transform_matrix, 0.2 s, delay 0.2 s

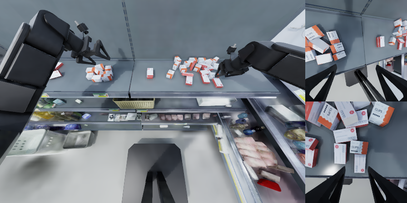R 594 -374 66, 27 0 -96, 2 -100 0, 56. L 605 279 151, 32 -38 -87, -13 -92 36, 99. Base. Camera 216 24 409, 51 0 -86, 0 -100 0
right matrix: 0.964 0.019 0.266 0.594 0.019 -1.000 0.002 -0.374 0.266 0.003 -0.964 0.066; gripper: 0.056
left matrix: 0.940 -0.130 0.316 0.605 0.002 -0.923 -0.384 0.279 0.342 0.361 -0.868 0.151; gripper: 0.099
base: 0.000 0.000 0.000

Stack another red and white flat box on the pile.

right matrix: 0.965 0.011 0.262 0.593 0.011 -1.000 -0.001 -0.378 0.262 0.004 -0.965 0.054
left matrix: 0.939 -0.130 0.317 0.605 0.002 -0.923 -0.384 0.279 0.343 0.362 -0.867 0.151
